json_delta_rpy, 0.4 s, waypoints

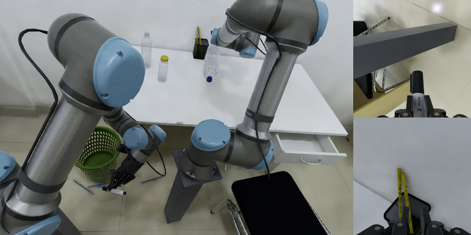R 672 -615 913, 78 26 -57, 29 -96 -5, 18. L 39 33 580, -31 66 -68, 6 -70 -71, 15. Camera -332 0 1478, 58 -29 -76, -28 -95 15

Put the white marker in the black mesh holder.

{"right": {"position": {"x": 0.0, "y": 0.2, "z": 0.0}}, "left": {"position": {"x": 2.0, "y": -89.1, "z": 155.3}, "rotation": {"roll": -5.6, "pitch": 4.0, "yaw": 11.2}, "grip": 0.00}}
